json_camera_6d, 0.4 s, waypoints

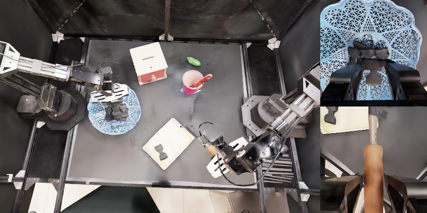R 209 180 734, -5 19 98, 78 -61 15, 29. L -202 -15 937, 5 34 94, 97 -22 3, 32. Camera 964, 0 -33 -94
{"right": {"position": [0.209, 0.180, 0.734], "rotation": [-0.623, -0.773, 0.117, 0.780, -0.606, 0.153], "gripper": 0.029}, "left": {"position": [-0.202, -0.015, 0.937], "rotation": [-0.218, -0.915, 0.339, 0.975, -0.221, 0.031], "gripper": 0.032}}

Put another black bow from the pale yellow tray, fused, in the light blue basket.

{"right": {"position": [0.209, 0.180, 0.734], "rotation": [-0.623, -0.773, 0.117, 0.781, -0.606, 0.153], "gripper": 0.000}, "left": {"position": [-0.211, -0.003, 0.973], "rotation": [-0.218, -0.919, 0.329, 0.976, -0.206, 0.071], "gripper": 0.015}}
